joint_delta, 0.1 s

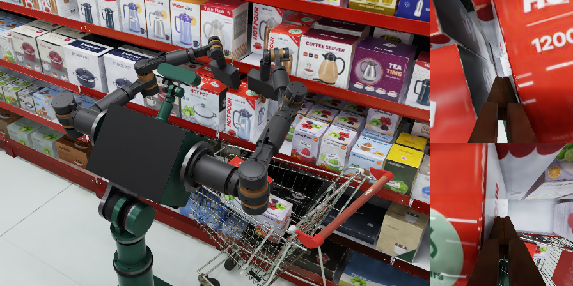R joints 51 98 17 -28 77 84 34, 798 -77 224, 35 17 -92, 5 -99 -16, 0. L joints -55 104 -8 -36 -81 86 -36, 795 86 225, 37 -8 -93, -25 -97 -1, 0. Base. Head 0 39. Camera -827 -906 1237, 69 46 -56, 55 -83 0

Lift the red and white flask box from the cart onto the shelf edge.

R500500502500501500501500 L502495497490500499497500 B500500500
